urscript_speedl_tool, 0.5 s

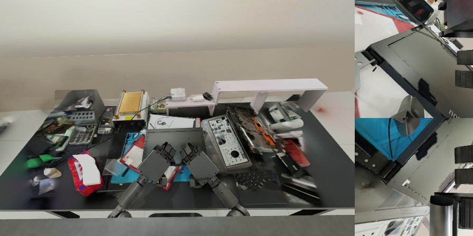R 83 694 366, 0 82 57, 19 56 -80, 64, tips -59 -55 144, -76 -127 142, -53 -148 140, -6 -90 64. L -72 686 363, -8 90 44, 23 -41 88, 62, tips -58 76 133, -69 145 128, -48 173 130, -11 105 32. Base. Camera 748, 0 73 69, 100 -1 0

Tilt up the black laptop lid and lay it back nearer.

speedl(in_tool([0.005, -0.012, 0.039, 0.00, 0.00, 0.00]), a=5) # right
rq_move(121) # right
set_thumb([0.000, 0.000, 0.000]) # right
set_index([0.000, 0.000, 0.000]) # right
set_middle([0.000, 0.000, 0.000]) # right
set_ring([0.000, 0.000, 0.000]) # right
speedl(in_tool([0.000, 0.001, 0.002, 0.00, 0.00, 0.00]), a=5) # left
rq_move(127) # left
set_thumb([0.000, 0.000, 0.000]) # left
set_index([0.000, 0.000, 0.000]) # left
set_middle([0.000, 0.000, 0.000]) # left
set_ring([0.000, 0.000, 0.000]) # left
set_base([0.000, 0.000, 0.000])
